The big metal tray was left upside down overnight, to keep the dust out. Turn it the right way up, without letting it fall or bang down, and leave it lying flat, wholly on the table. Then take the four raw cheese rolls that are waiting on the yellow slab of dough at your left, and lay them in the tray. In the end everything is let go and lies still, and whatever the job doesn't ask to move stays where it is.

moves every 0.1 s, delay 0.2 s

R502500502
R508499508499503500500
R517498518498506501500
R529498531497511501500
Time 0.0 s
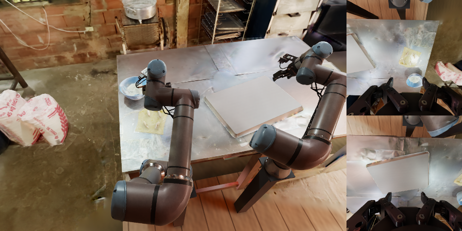C550 R658690482491589545402501479088 L477687448492587548402502480088

R541498545495515501500
R553501559494520502500
R564506573493524502500
R573514586493527502500
R580523598493530501500
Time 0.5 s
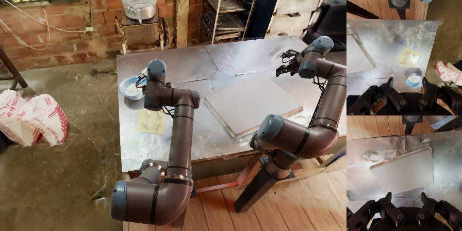C550 R667689492495591542400499491088 L477687448492587548402502480088

R562521578495524501500
R565530585496526500500
R568542593496528500500
R575557606496533499500
R560549586497526499500
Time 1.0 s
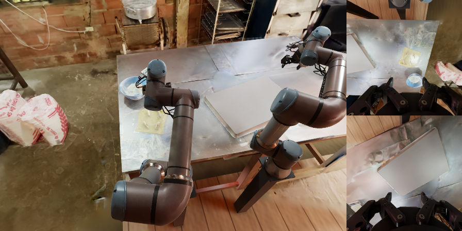C550 R688695517505593536402497519088 L477687448492587548402502480088

R562561591498528499500
R561574594499530498500
R548561574499524498500
R549576580500526498500
R549588581501528497500
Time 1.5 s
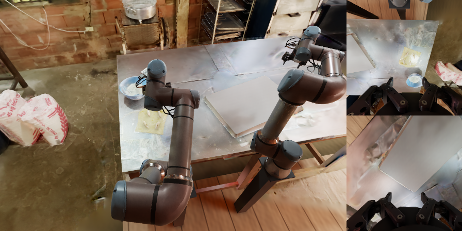C550 R708712545515594530412499548088 L477687448492587548402502480088

R538572564501522498500
R538584567502524497500
R536593565502525497500
R535603566503527496500
R526583550502521497500
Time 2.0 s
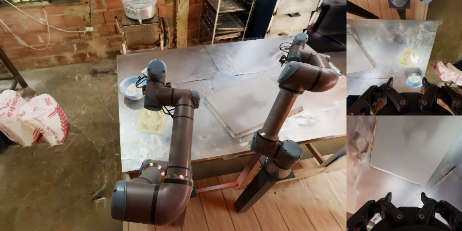C550 R721735567525594525428501569088 L477687448492587548402502480088

R523584546503520497500
R519580539503518497500
R516578535503517497500
R513569529503515497500
R509554522502512497500
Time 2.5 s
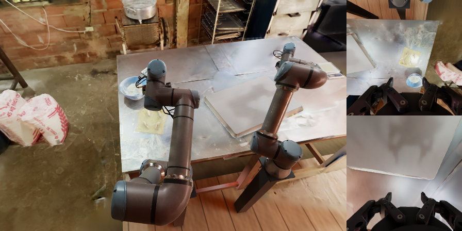C550 R730762583533592520446501584088 L477687448492587548402502480088

R506535514502508498500
R503521508501505499500
R501511504
R500505503
R500502502
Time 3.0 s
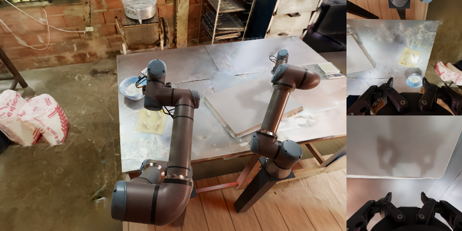C550 R733777589538591518456500590088 L477687448492587548402502480088

hold
hold
hold
hold
L501501501
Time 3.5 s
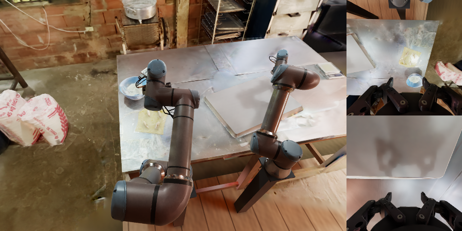C550 R733778590538591518456500590088 L477687448492587548402502480088

L505505503499500499500
L511510506498499499500
L519518509496499498500
L528525512494498498500
L537533514492498497500
L546540516491497498500
L555547516489496498500
L563553514488496499500
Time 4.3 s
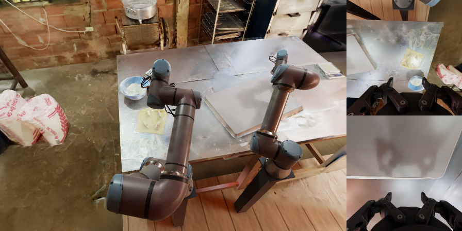C550 R733778590538591518456500590088 L484693451493590544402503479088

L570558511488495500500
L575562506488495502500
L580565501488494504500
L583567494489494507500
L585568487491494509500
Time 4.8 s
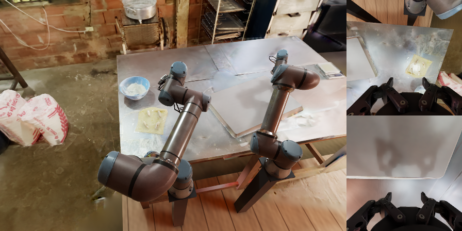C550 R733778590538591518456500590088 L503709455493594532403501474088

L585569480493494511500
L584569472495494513500
L581568466498495514500
L577566460501495515500
L572564455505496516500
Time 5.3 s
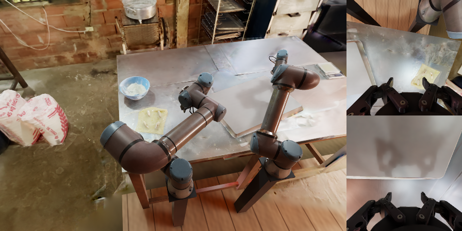C550 R733778590538591518456500590088 L529729451482596523406490468088

L566561451509497516500
L560557448513498516500
L553553447516500515500
L547549446519501513500
L541545447521503511500
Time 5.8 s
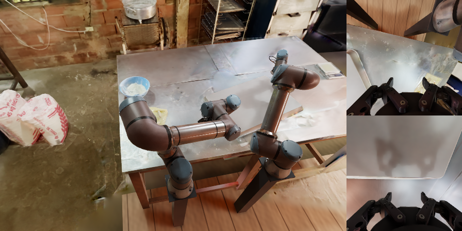C550 R733778590538591518456500590088 L550748438466590526410477463088

L536540449523504508500
L531536452524505506500
L527531455525506503500
L523527458525507501500
L520523461525508498500
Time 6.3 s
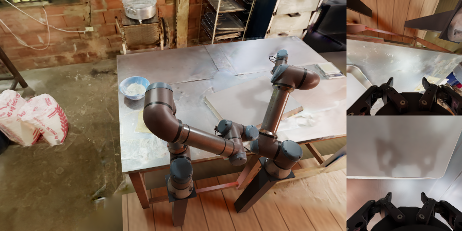C550 R733778590538591518456500590088 L563762422458578546412475460088

L518520465524509496500
L516516469522510495500
L514513472520510494500
L512511476518509494500
L510508479516508494500
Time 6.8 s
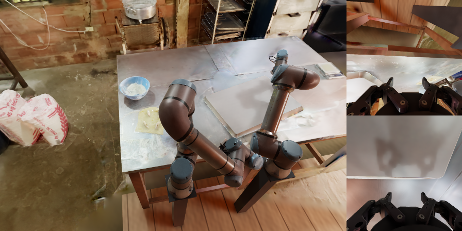C550 R733778590538591518456500590088 L569768411463565567408486463088

L509507483513507494500
L507505487510506495500
L505503491507505496500
L503502494505503498500
L502501497503502499500
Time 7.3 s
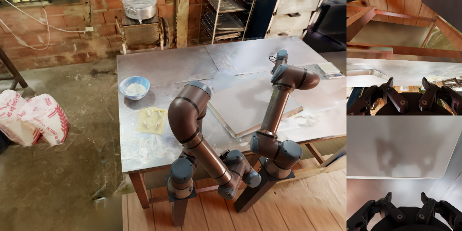C550 R733778590538591518456500590088 L572771405473555579405497469088

hold
hold
hold
hold
hold
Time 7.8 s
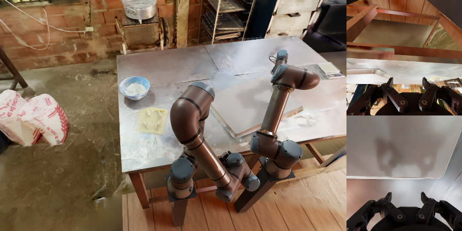C550 R733778590538591518456500590088 L573771404475553581404500471088

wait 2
R500506498
R501512496
R501517494
R501522492
R501525492
R501527491
R501527491
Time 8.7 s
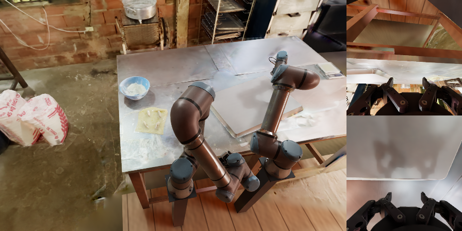C550 R733780589538591519456500590088 L573771404476553581404500471088

R501527491
R500522493
R494516496
R488511500500499500500
R483507502
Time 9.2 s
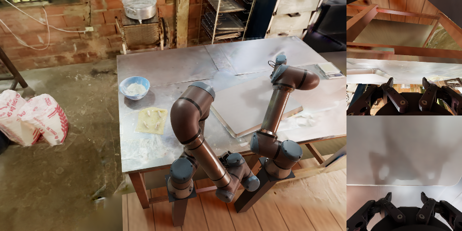C550 R733787586538591519456500590088 L573771404476553581404500471088

R478505504500498500500
R477504505
R476504505499498500500
R475503505
R475503505499498500500
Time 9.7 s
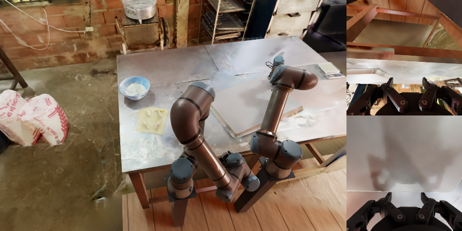C550 R729788587538591519455500589088 L573771404476553581404500471088

R474503506499497500500
R474502507500497500500
R475502507500496500500
R475502507500496500500
R475502507500496500500
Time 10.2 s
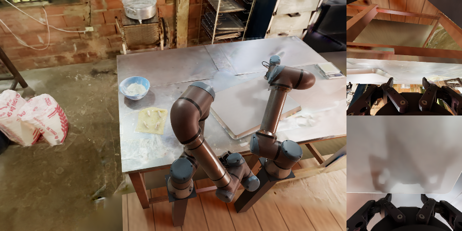C550 R721789589537591520453500588088 L573771404476553581404500471088

R474503507500496500500
R474503507499496500500
R474503507499496500500
R480503505499497500500
R480503505499497500500
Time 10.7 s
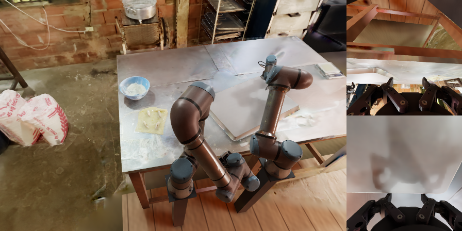C550 R714788591537590522450500587088 L573771404476553581404500471088

R480503505500497500500
R478503505500497500500
R476503506500496501500
R475503506500496501500
R474504506499496501500
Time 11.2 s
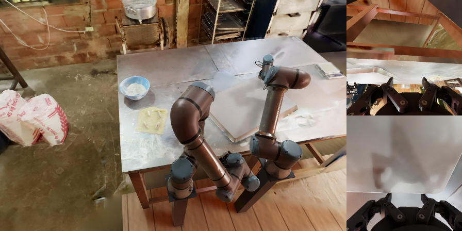C550 R708788593536590522447500585088 L573771404476553581404500471088

R474504506499496500500
R474504506499496500500
R480503504499497500500
R480503504499497500500
R479503503500497500500
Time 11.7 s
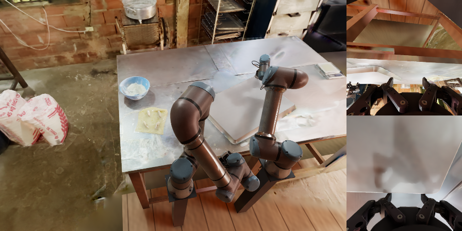C550 R701788595535591524444500583088 L573771404476553581404500471088

R477503504500497500500
R476503504500496500500
R475503504500496500500
R474504503499496500500
R474504503499496500500
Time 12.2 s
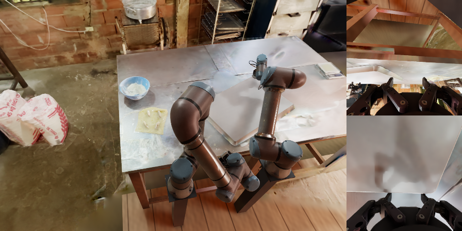C550 R695788596534590525442500581088 L573771404476553581404500471088

R473504503499496500500
R479504503499497500500
R479503503499497500500
R479503503499497500500
R477503502500497500500
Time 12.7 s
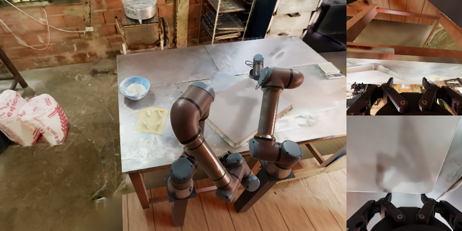C550 R688788598534590526439500579088 L573771404476553581404500471088

R476503502500496500500
R475503502500496500500
R474504502500496500500
R474504502499496500500
R474504502499496500500
